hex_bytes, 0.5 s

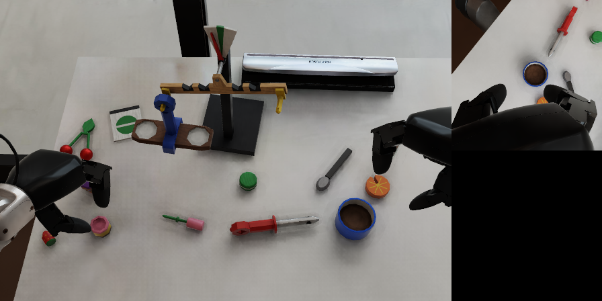R 194 588 287, -34 91 -24, -58 0 82, 48, tips -15 48 127, -16 105 125, -48 37 56. L -209 657 283, 44 86 -25, 51 -1 86, 27, tips 22 68 122, 25 102 127, 51 42 48. Camera 708, -3 87 50, 100 4 0

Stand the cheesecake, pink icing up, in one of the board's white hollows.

8008008008008008006FE8008008008008008008008008008087FD815800800800A33800800800800800800800800800
